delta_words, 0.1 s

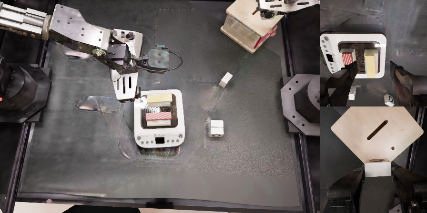R 315 623 507, -5 92 38, 99 1 11, 36. L -69 659 292, 20 98 0, -4 1 100, 48. Camera 800, 0 94 33, 100 0 0

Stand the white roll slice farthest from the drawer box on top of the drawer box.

R right 2 down 14 away 24 tipaway 1 cw 5 tipright 1 close 14 L right 0 tipaway 0
